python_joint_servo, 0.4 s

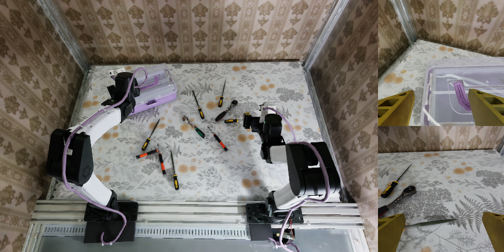R joints 2 88 22 42 3 2, 384 -286 87, 91 0 -42, 0 -100 -1, 93. L joints -16 95 62 0 -32 -17, 472 285 185, 81 35 -47, 39 -92 -2, 61. Camera -150 -38 954, 48 5 -87, 2 -100 -5
right.servo_j([0.038, 1.542, 0.384, 0.735, 0.058, 0.041])
right.gripper.move(0.093)
left.servo_j([-0.284, 1.663, 1.090, 0.004, -0.553, -0.298])
left.gripper.move(0.061)

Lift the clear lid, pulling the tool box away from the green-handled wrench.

left.servo_j([-0.222, 1.726, 1.154, -0.041, -0.470, -0.294])
left.gripper.move(0.062)
